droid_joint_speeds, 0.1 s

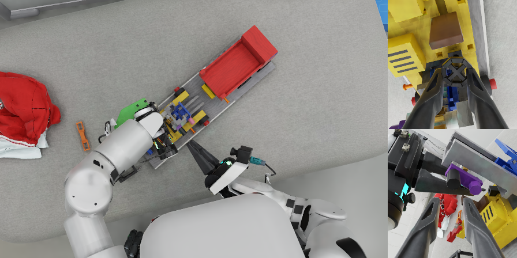R joints -15 -23 61 -3 81 -1 -36, 246 -11 118, 88 47 1, 25 -43 -87, 19. L joints -85 17 -105 26 109 15 -54, 320 64 84, 12 -6 -99, 96 24 11, 19. Camera 204 9 1023, 9 -3 -100, -22 -97 1

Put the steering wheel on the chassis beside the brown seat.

[0.00, 0.00, 0.00, 0.00, 0.00, 0.00, 0.00, 0.51, 0.04, -0.04, -0.01, 0.08, 0.03, 0.01, 0.05, 1.00]
